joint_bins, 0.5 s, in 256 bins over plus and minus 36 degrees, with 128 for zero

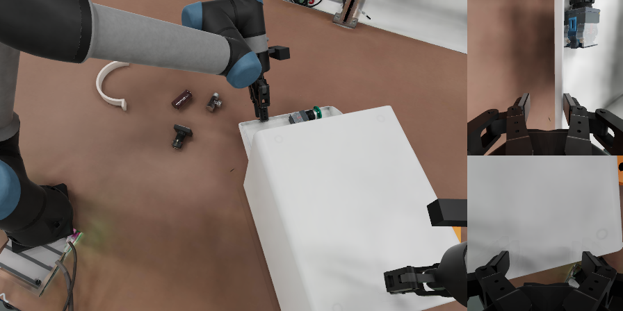R joints -203 -117 117 -88 -90 17, 141 -239 322, -3 -2 -100, 39 -92 1, 85. L joints -172 -55 93 -116 -131 17, 463 126 98, -52 -41 -75, -58 -46 67, 40. Camera -1 -1 832, 39 18 -90, 41 -91 0

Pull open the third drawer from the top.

128 128 128 128 128 128 255 136 132 118 140 130 139 121
